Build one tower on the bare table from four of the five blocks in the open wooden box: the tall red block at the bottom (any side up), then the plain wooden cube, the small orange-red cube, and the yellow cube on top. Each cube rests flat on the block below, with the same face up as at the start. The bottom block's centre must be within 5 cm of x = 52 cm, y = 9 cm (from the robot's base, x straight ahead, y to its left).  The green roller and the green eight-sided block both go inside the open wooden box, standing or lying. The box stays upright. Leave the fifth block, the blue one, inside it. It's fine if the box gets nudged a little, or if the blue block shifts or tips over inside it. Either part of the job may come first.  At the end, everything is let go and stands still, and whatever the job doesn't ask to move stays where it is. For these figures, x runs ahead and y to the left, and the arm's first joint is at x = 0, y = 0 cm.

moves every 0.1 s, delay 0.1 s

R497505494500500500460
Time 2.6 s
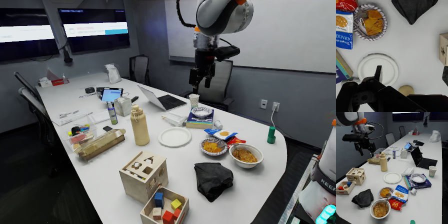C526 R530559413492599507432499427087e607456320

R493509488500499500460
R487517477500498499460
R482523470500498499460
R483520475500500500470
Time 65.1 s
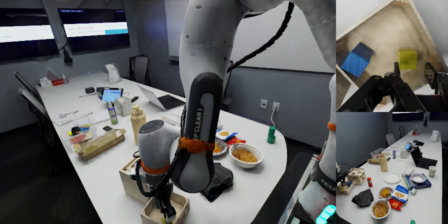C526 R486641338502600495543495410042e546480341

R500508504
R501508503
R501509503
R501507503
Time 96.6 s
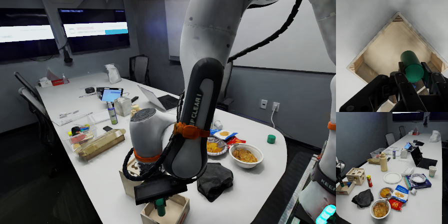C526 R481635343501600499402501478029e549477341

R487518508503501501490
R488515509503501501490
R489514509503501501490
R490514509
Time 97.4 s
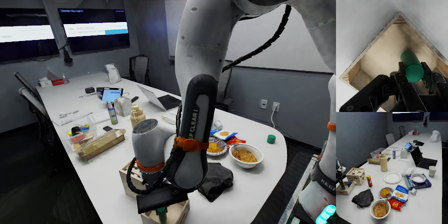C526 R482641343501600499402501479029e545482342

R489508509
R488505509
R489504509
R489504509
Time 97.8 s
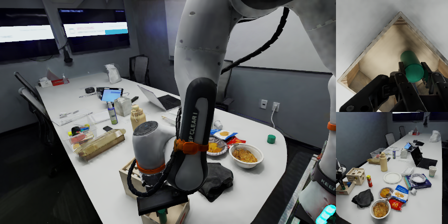C526 R482642342501600499402501479029e544483342

R490504509
R491504507
R494503504
R497502502500500500514
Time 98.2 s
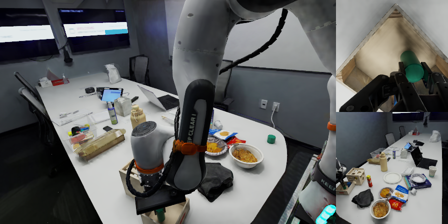C526 R480643344501600501402501479029e543484341

R499501501500500500512
R500500500500500500512
R501499500500500500506
hold
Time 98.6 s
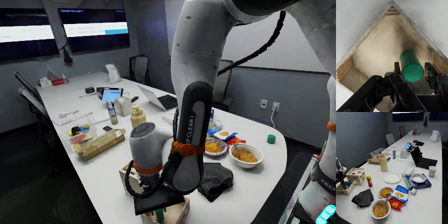C526 R479643345500600501402501479041e543484341

R501499500
R501499500
R501499500
R501499500
R501499500
R501499500
R501499500
R501499500
R501499500
R501499500
R501499500
R501499500
R501499500
R501499500
R501499500
R501499500
R501499500
R501499500
R501499500
R505491499
R509484499
R510469499
R511458499
R523461506
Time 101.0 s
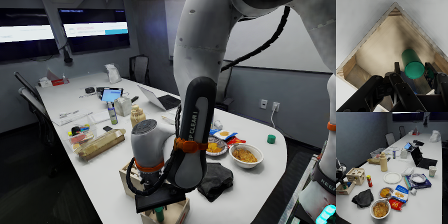C526 R480638345499600502402499480041e546480341

R536470514499498498500
R543480518499497498500
R547488520499497497500
R546492520499496498500
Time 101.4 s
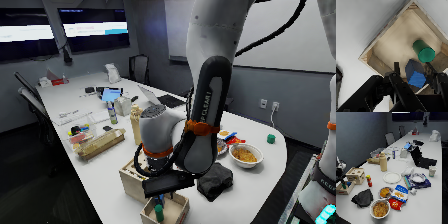C526 R488632349500600502402500480041e553474341

R544493520499496500500
R530494514499496501500
R531494515499496501523
R532494517499496501523
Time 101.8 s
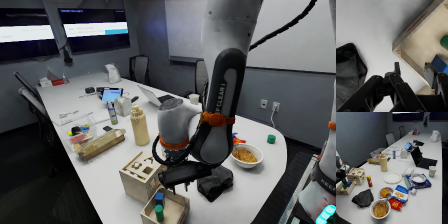C526 R501631355501600501402501478043e560470343

R538495521500496501521
R530495518500496501512
R531495519500496501500
R532494520500496501500
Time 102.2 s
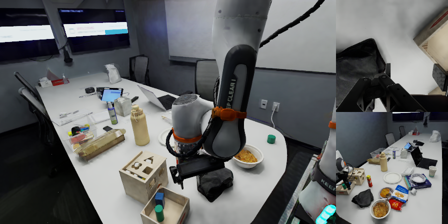C526 R511630359501600501403501477064e564468345

R537495523500495501500
R529495520500496501500
R531495521501496501500
R532495522501495501500
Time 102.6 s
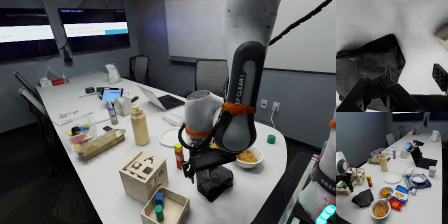C526 R522630365501600500403501476064e569466347

R537495524501495501500
R529495520500495502500
R530495522500496502500
R532495524501495501500
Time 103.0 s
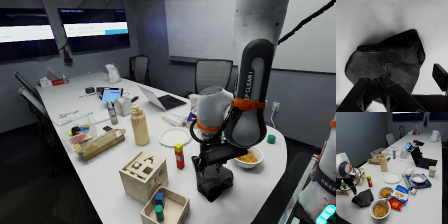C526 R533630371501600500403501474064e574465348

R536496526501495501500
R528496521501496501500
R529496523501496501500
R531496525501495501500
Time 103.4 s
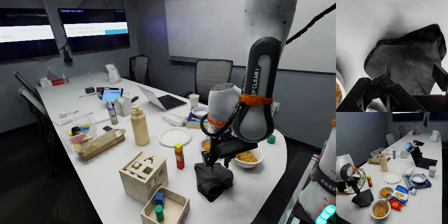C526 R543630376501600500404501473064e578464350

R536496528501495501500
R529496524501496501500
R530497525501496501500
R532497526501495501500
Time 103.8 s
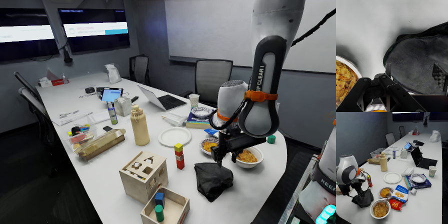C526 R552629382501600500404501471064e583463353

R536497529501495501500
R530497525501495501500
R531497526501495501500
R531497527501495501500
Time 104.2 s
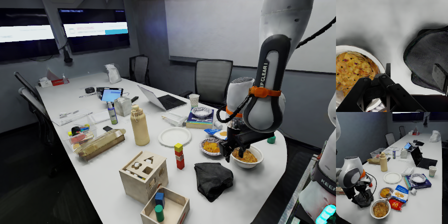C526 R562629388501600500405501470064e587463355

R535497530501495501500
R527497525501496501500
R529497527501496501500
R529498530501495501500
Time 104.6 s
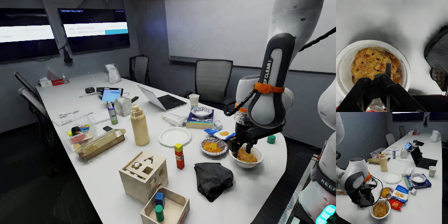C526 R573629394500600499405500468064e593463357

R534498534501495500500
R528499530501496500500
R529501530500496499500e521504511
R531502531499495499500
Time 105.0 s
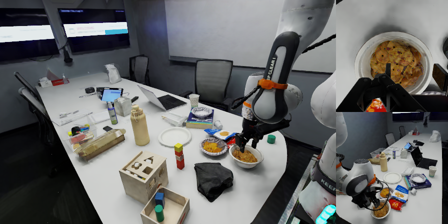C526 R581628400499600501406500467064e599463358

R536504534499495499500
R531505530498496499500
R531507530498496499500
R531507531498495500500
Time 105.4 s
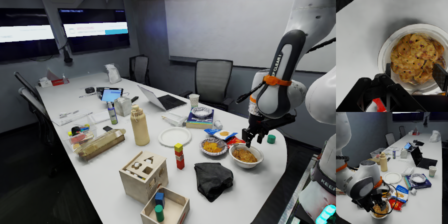C526 R591628407500600502406500465064e605464359

R535508534498495500500
R528507529498496500500
R529508530498496500500
R529509532497496500500
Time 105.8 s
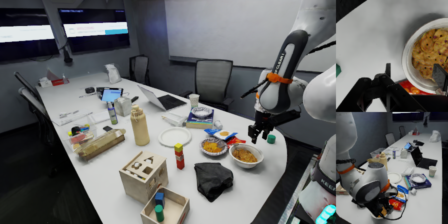C526 R601628414500600502407501463064e610465361

R533509535497496500500
R527508530497496500500
R528510531498496501500
R529511533498496501500
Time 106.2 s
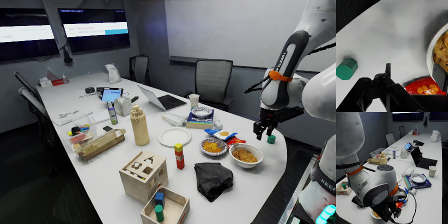C526 R611629421501600502408502461064e615467364

R534511536498496501500
R527510531497497501500
R527512532497497502500
R527513534498497502500
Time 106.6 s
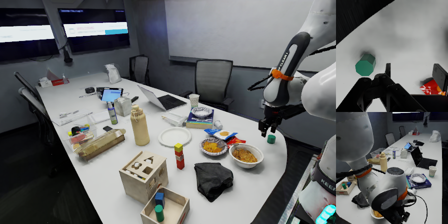C526 R620630428501600502408502460064e620470366

R528514537498496502500
R524513532498497502500
R520515528498497502500
R517515525498498502500
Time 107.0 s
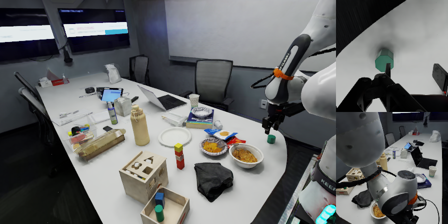C526 R629632436501600502409502458064e625474370

R515515522498498502500
R514514520498498502500
R512513518498498502500e508515514
R509510514498498501500e505513512
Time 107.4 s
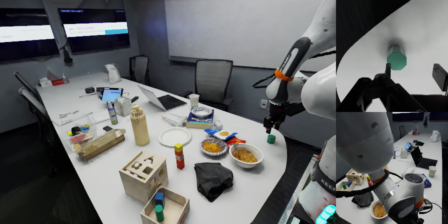C526 R632634440501600502409501458064e628477372

R507511512497498501500
R506512509497498501500
R505514509498498501500
R506515509498498501500
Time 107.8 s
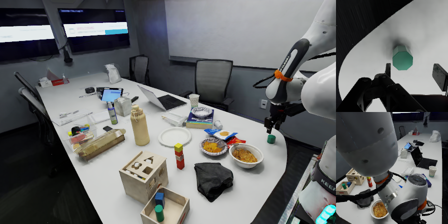C526 R634636441500600502409501458064e629478374

R506515509498498501500
R505512509
R504510509
R503508508
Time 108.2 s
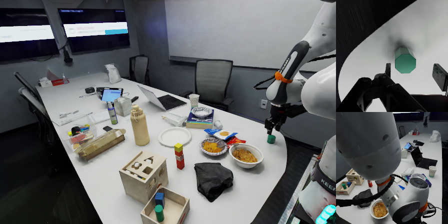C526 R635638441500600501409500458064e630480375

R502507508
R502506507
R502506507
R502506506
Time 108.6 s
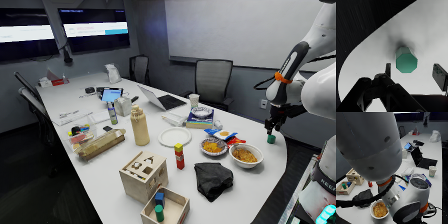C526 R635638442500600501409500458064e630481375

R501505504
R500503502
hold
hold
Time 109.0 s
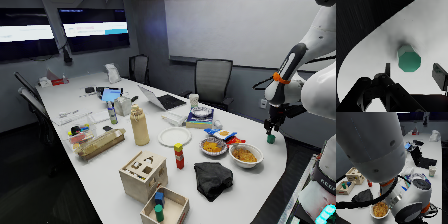C526 R635640444499600500410499457064e630482377

R500498499
R500498499
R500498499
R500498499
R500498499
R500498499
R500498499
R500498499
R501505500
R501511501500499499500
R501512501
R499516502
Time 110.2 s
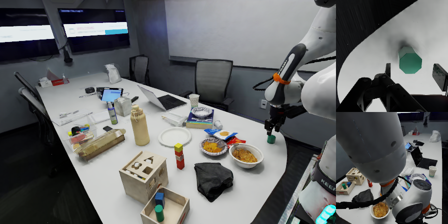C526 R636640443500600499410499456064e630483378

R499518503
R499518505
R500518506
R500515507
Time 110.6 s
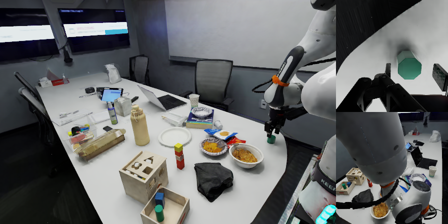C526 R636644442500600497410499456064e630484379

R500515506503500501500
R499515506503500501500
R499515506503499500500
R499513506504499500500
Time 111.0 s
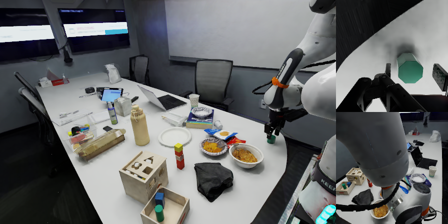C526 R636646442500600497410498456064e630486380

R499511507504499500500
R499509507503500500500
R499507506503500500500
R499507506503500500500
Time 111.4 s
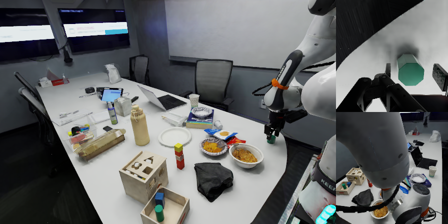C526 R636647442500600497410499456064e630487381

R499506506503500500500
R499506505
R499505503
R499503502501501500460
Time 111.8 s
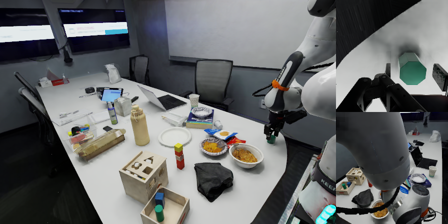C526 R636648443500600499411500455064e631488382

R500501501501501500460
R500499501500501500460
R500498500500500500460
R500498500500500500460
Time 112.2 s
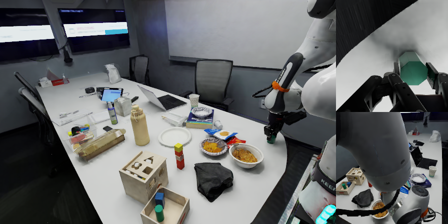C526 R636649443500600500410500456037e631489382

R500498499500500500464
R500498499500500500464
R500498499500500500464
R500498499
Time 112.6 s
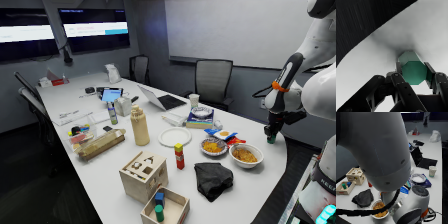C526 R636649443500600500410500456037e631489382

R500498499
R500498499
R500498499
R500498499
R500498499
R500498499
R500498499
R500498499
R499499498
R499499498
R499500498
R499500498
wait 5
R499494497
R498489494
R498477493
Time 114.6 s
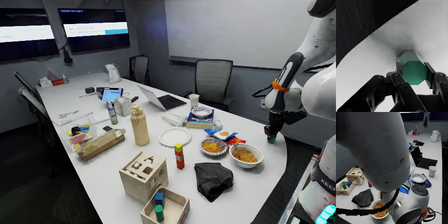C526 R635648443500600500410500456037e631487381

R498466492
R490454485499498501490
R483445475498496500490
R475450468498494500490
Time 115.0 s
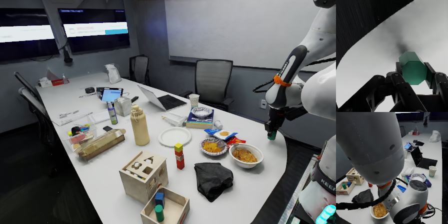C526 R633640442500600502411501455037e629481376

R471458463498494500490
R470466462498494500490
R469474461498494500490
R469479463498494500490
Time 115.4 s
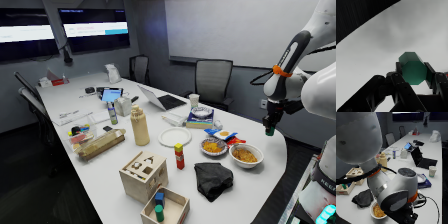C526 R624628433499600502412500452037e623471366

R469481465498494500490
R468483467499494500490
R468484469500493499490
R468485470501493499490
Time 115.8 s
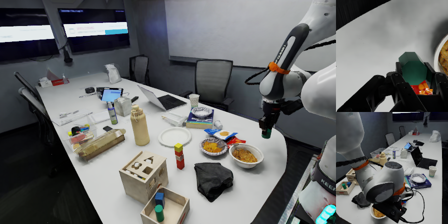C526 R611623421499600499415499447037e616465358

R479488481502495500490
R478489482502495500490
R475490482502495500490
R469490480502494500490
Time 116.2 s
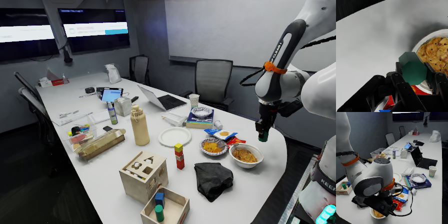C526 R603621413499600498417498444037e609461353

R477491487503495500490
R476491486503495499490
R473492485503494499490
R466492482503494500490
